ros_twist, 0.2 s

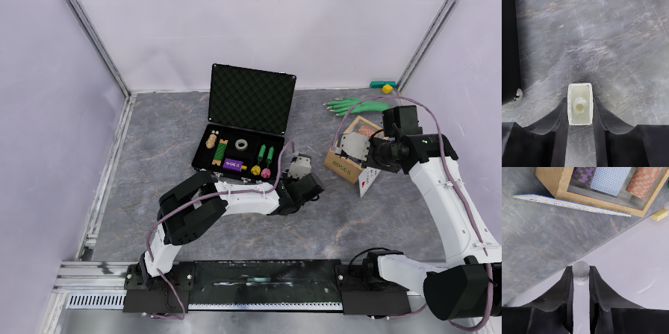R 281 -328 202, 48 -2 -88, 85 -26 47, 15. L 271 -97 25, 70 -19 -69, -27 -96 -1, 21. Camera -112 15 859, 49 3 -87, 1 -100 -3

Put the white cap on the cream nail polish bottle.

right_twist: {linear: {x: 0.000, y: 0.000, z: 0.000}, angular: {x: 0.00, y: 0.00, z: 0.00}}
right_gripper: {position: 0.000}
left_twist: {linear: {x: 0.001, y: -0.002, z: -0.005}, angular: {x: -0.02, y: -0.02, z: 0.00}}
left_gripper: {position: 0.000}
